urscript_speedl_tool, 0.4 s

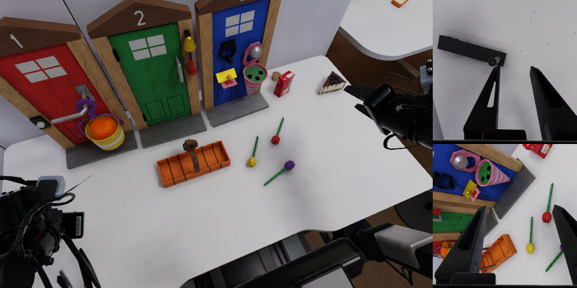R 296 403 335, -31 50 81, 69 70 -17, 60. L -343 556 123, -29 82 49, 96 27 11, 30. Camera 677, 0 88 48, 100 0 0

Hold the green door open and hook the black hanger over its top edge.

speedl(in_tool([0.000, 0.000, 0.000, 0.00, 0.00, 0.00]), a=5) # right
rq_move(89) # right
speedl(in_tool([-0.077, -0.053, 0.078, -0.14, -0.02, -0.05]), a=5) # left
rq_move(176) # left
